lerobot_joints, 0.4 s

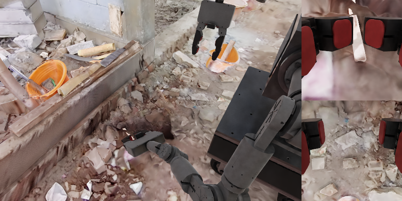R joints -13 58 45 -76 80 115 -55, 438 -273 373, -1 24 -97, 100 7 0, 106. L joints -94 -70 141 -71 23 17 -51, 613 255 17, 65 -33 -68, -48 -88 -3, 3. Camera 135 823 1058, 37 -61 -70, -84 -54 2
{"right_j1.pos": -13.0, "right_j2.pos": 58.0, "right_j3.pos": 44.5, "right_j4.pos": -75.8, "right_j5.pos": 80.4, "right_j6.pos": 115.1, "right_j7.pos": -55.2, "right_grip.pos": 100, "left_j1.pos": -94.1, "left_j2.pos": -69.6, "left_j3.pos": 141.0, "left_j4.pos": -71.4, "left_j5.pos": 22.7, "left_j6.pos": 17.2, "left_j7.pos": -51.0, "left_grip.pos": 2}

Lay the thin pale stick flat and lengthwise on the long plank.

{"right_j1.pos": -13.2, "right_j2.pos": 57.4, "right_j3.pos": 44.6, "right_j4.pos": -76.0, "right_j5.pos": 80.6, "right_j6.pos": 115.1, "right_j7.pos": -55.3, "right_grip.pos": 100, "left_j1.pos": -94.2, "left_j2.pos": -67.3, "left_j3.pos": 142.5, "left_j4.pos": -75.4, "left_j5.pos": 21.2, "left_j6.pos": 19.4, "left_j7.pos": -51.3, "left_grip.pos": 0}
